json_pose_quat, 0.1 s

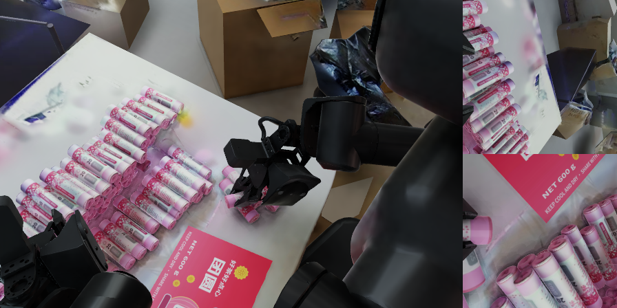R 328 -26 42, 30 49 -82, 85 -52 0, 18. L 461 307 274, 78 -33 -54, -37 -93 5, 49. Camera 45 333 954, 34 -40 -85, -76 -65 0
{"right": {"position": [0.328, -0.026, 0.042], "rotation": [0.146, -0.834, -0.465, -0.260], "gripper": 0.018}, "left": {"position": [0.461, 0.307, 0.274], "rotation": [0.111, 0.863, -0.152, 0.469], "gripper": 0.049}}

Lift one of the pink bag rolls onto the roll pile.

{"right": {"position": [0.327, -0.026, 0.073], "rotation": [0.149, -0.834, -0.463, -0.262], "gripper": 0.000}, "left": {"position": [0.446, 0.254, 0.275], "rotation": [0.195, 0.842, -0.202, 0.461], "gripper": 0.048}}
